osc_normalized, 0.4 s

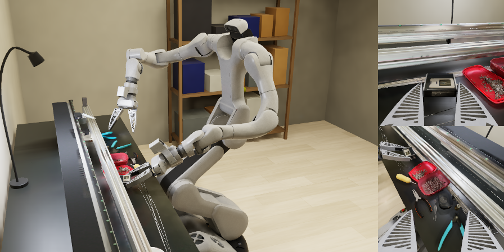R 322 -99 120, 38 37 -85, 70 -71 0, 119. L 417 268 33, 83 -30 -47, -34 -94 0, 78. Base. Camera 881 1705 818, -43 -83 -34, -89 46 0

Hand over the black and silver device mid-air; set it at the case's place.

[0.000, 0.000, 0.000, 0.000, 0.000, 0.000, -0.99, -0.079, -0.002, 0.151, 0.003, 0.000, -0.002, 0.38, 0.000, 0.000, 0.000]
